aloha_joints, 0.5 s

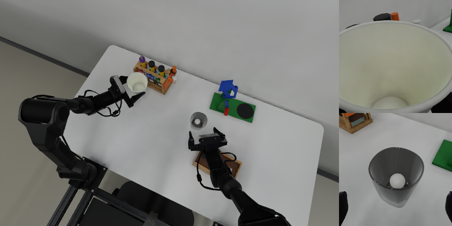R joints 35 105 -35 1 -34 -1, 345 -67 92, 70 48 -52, 56 -83 0, 100. L joints 18 108 -36 56 -63 -4, 409 273 132, 83 -50 -26, -55 -80 -23, 73. Camera 109 -19 869, 31 14 -94, 42 -91 0
[0.311, 1.890, -0.629, 0.974, -1.096, -0.074, 0.73, 0.606, 1.832, -0.603, 0.019, -0.594, -0.023, 1.00]

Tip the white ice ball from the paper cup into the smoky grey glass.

[0.439, 1.962, -0.639, 0.856, -1.091, -0.139, 0.71, 0.606, 1.832, -0.603, 0.019, -0.594, -0.024, 1.00]
